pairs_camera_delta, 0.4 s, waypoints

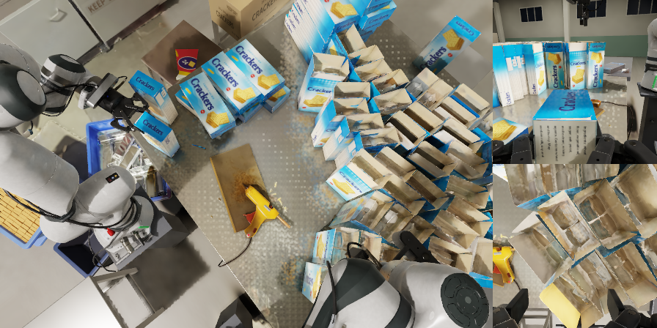R 287 273 732, 0 26 96, 63 75 -20, 89. L -334 -133 1012, 83 56 2, -54 82 -21, 57. Camera 1173, 0 -26 -97

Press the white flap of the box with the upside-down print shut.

R: position x=+0 y=+0 z=+0 grip=-1 | L: position x=-22 y=-12 z=+11 rotation rx=+0.2 ry=-0.3 rz=+0.1 grip=-1
